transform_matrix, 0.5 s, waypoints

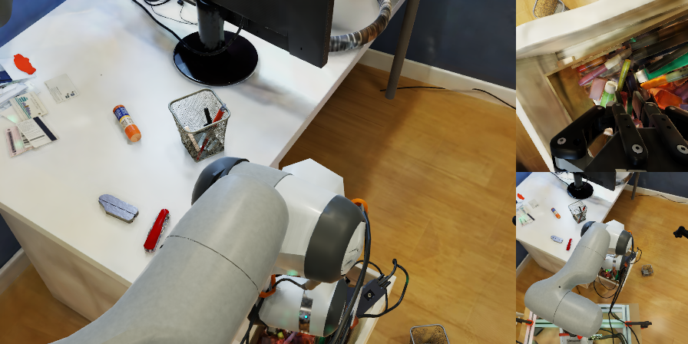R 480 -248 -313, 12 -12 -99, -71 68 -17, 20. Camera -94 -152 900, 62 6 -78, 10 -99 0
matrix: -0.695 -0.710 0.119 0.480 -0.719 0.684 -0.118 -0.248 0.002 -0.168 -0.986 -0.313; gripper: 0.020

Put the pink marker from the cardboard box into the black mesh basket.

matrix: -0.695 -0.709 0.116 0.482 -0.719 0.686 -0.115 -0.252 0.002 -0.164 -0.987 -0.316
